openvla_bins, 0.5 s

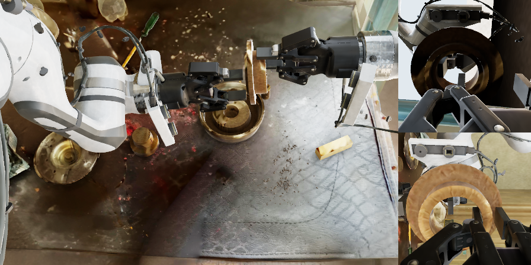R 117 -135 750, -99 0 12, -10 -50 -86, 24. L 86 -95 826, 98 -6 -19, 19 50 84, 65. Camera 852, -10 -50 -86

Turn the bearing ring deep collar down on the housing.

128 128 128 128 128 128 0 141 127 126 128 128 127 185
